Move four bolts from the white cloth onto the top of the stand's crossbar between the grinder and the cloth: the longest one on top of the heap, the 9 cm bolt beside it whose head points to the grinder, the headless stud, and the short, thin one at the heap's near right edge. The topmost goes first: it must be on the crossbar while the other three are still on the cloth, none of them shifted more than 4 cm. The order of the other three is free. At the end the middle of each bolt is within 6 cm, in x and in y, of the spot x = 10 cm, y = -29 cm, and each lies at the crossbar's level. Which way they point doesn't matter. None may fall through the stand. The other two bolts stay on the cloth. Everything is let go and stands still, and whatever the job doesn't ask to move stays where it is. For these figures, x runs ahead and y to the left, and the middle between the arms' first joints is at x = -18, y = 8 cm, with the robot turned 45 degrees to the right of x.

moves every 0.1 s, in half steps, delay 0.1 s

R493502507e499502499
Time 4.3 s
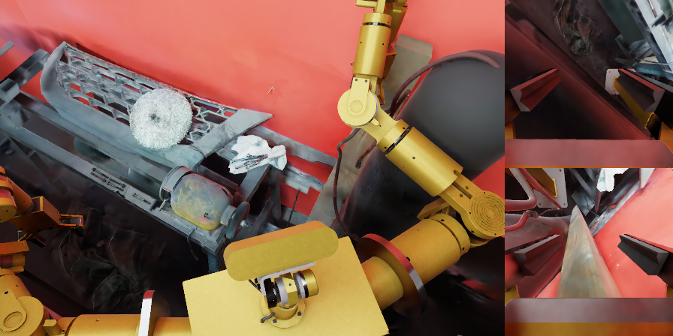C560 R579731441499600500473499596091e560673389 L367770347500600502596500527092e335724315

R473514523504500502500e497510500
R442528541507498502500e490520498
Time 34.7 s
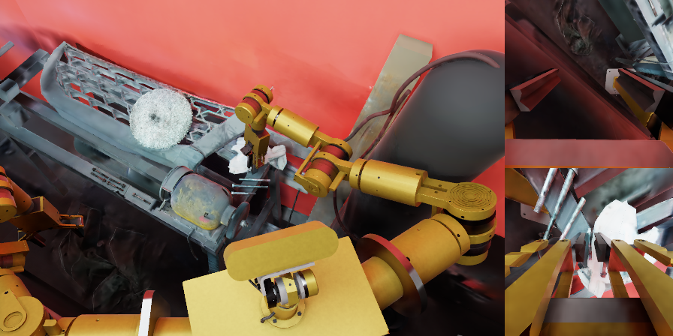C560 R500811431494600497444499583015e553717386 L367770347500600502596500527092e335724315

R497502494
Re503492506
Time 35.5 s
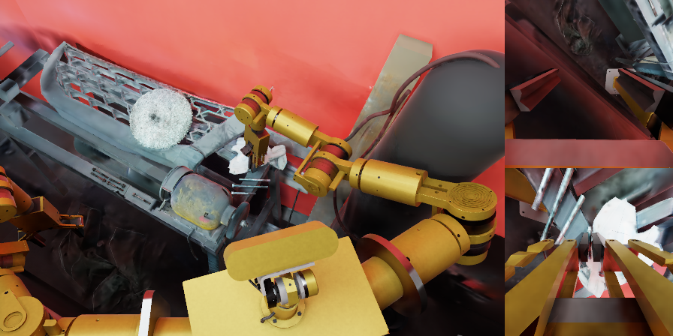C560 R500811431494600496445500583006e553716386 L367770347500600502596500527092e335724315

R500504497500500500495
R501498501500500500495
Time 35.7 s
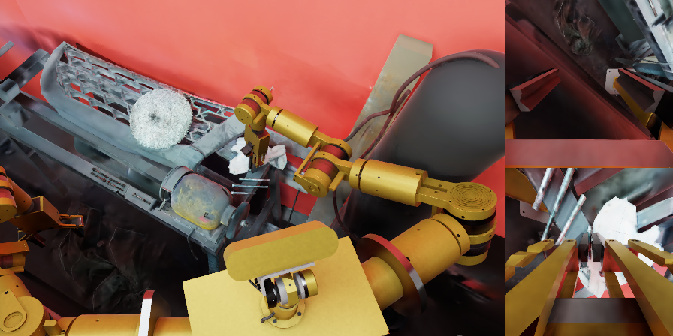C560 R500811431494600496445500583006e553716386 L367770347500600502596500527092e335724315

R497478500
R501454501
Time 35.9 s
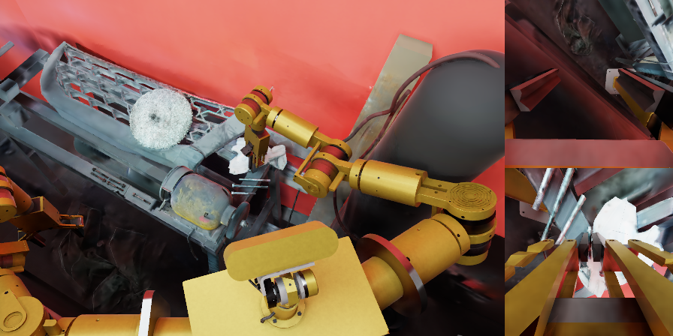C560 R501810430494600495445501583006e553716386 L367770347500600502596500527092e335724315

R493444493
R486442483
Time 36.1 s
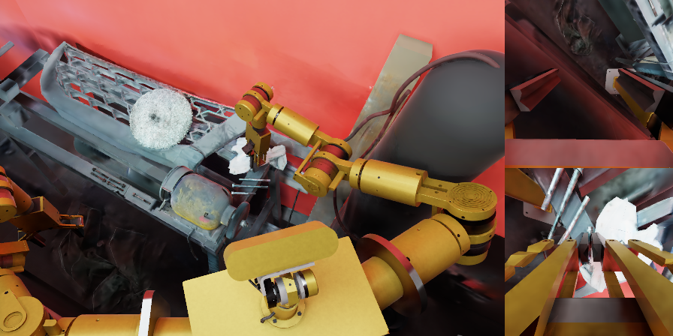C560 R501805429495600495445501584006e552716385 L367770347500600502596500527092e335724315

R488466487
R496490501
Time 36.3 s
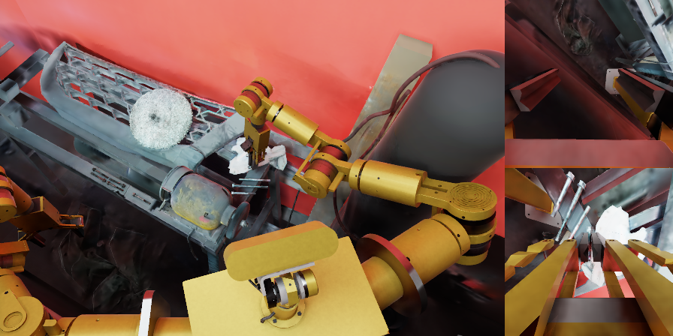C560 R499800428494600495445500584006e552716385 L367770347500600502596500527092e335724315

hold
hold
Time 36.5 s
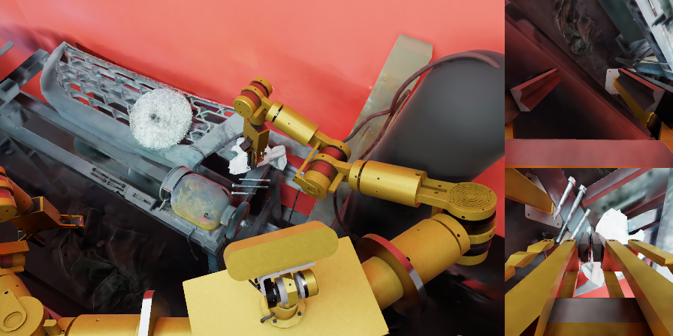C560 R499800427494600495445500584006e552716385 L367770347500600502596500527092e335724315

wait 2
R499498499500502500495e500506497
R493500493501510501495e502514496
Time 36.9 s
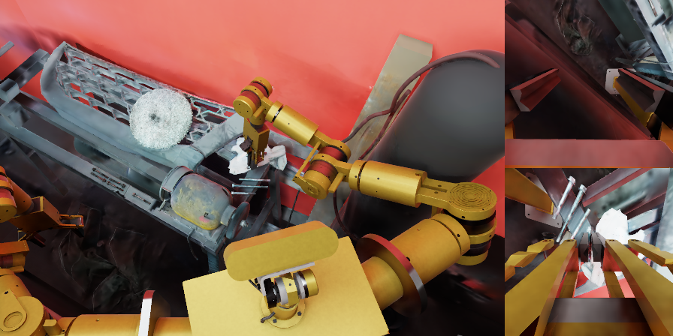C560 R499800428494600496446500584006e552717385 L367770347500600502596500527092e335724315

R486504483500518503495e503526494
R480508470497522503495e504528493
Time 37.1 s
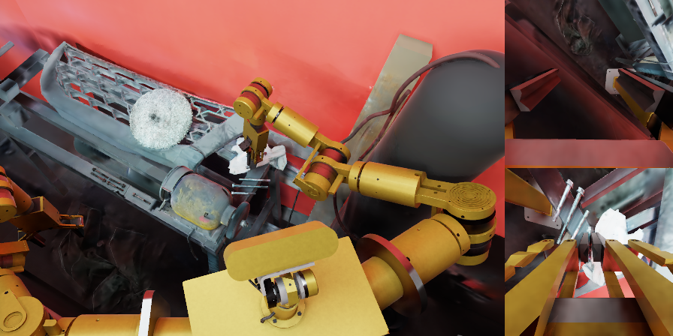C560 R498800426492600496452500588006e552719384 L367770347500600502596500527092e335724315

R476508460497526503495e504532493
R474510450496528501495e506540489
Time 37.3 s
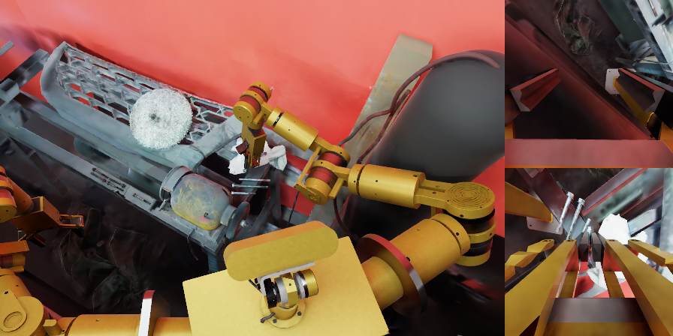C560 R495800422491599496461500592006e553722383 L367770347500600502596500527092e335724315

R475512436494526503495e507540487
R476512429494522503495e507544485
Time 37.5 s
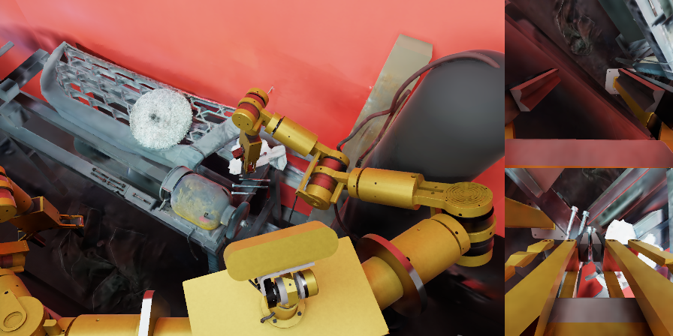C560 R492801415489599495472502596006e553727382 L367770347500600502596500527092e335724315

R481516425493520501495e507540485
R485512432494516500495e506530486
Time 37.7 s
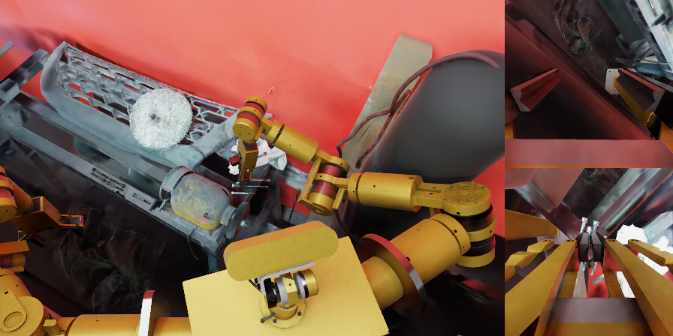C560 R489802407488599493480504598006e554731380 L367770347500600502596500527092e335724315

R490510446494510500495e504522490
R495506466497506500495e503514494
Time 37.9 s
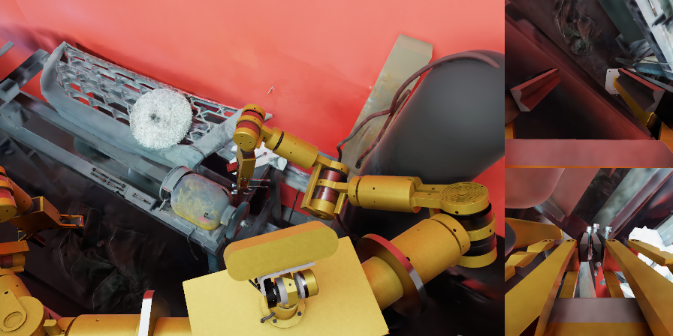C560 R488803401488599492484506598006e554733379 L367770347500600502596500527092e335724315

R499502487e502506496
hold
